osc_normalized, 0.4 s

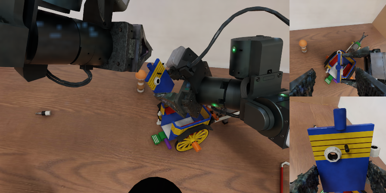R 310 -25 270, 48 79 -37, 86 -37 35, 62. L 281 46 374, 72 -49 -50, -42 -87 25, 51. Camera -25 2 567, 70 4 -71, 9 -100 3

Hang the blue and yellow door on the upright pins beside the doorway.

[0.078, 0.054, 0.102, 0.122, -0.053, 0.016, -0.18, -0.002, -0.005, 0.001, 0.000, 0.000, 0.000, -0.10]
